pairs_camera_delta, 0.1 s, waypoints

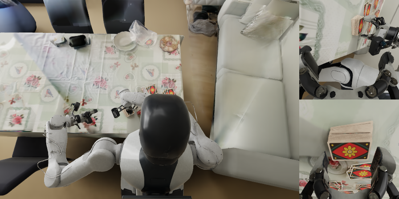R -165 77 1235, -9 38 92, -46 -83 30, 88. L -392 111 1143, 72 -16 68, 51 -54 -67, 120. Camera 1228, 0 -35 -94

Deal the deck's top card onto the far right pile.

R: position x=+0 y=+3 z=+8 rotation rx=+0.0 ry=-0.1 rz=-0.1 grip=-1 | L: position x=+0 y=+0 z=+0 rotation rx=+0.4 ry=+0.1 rz=+0.1 grip=+1
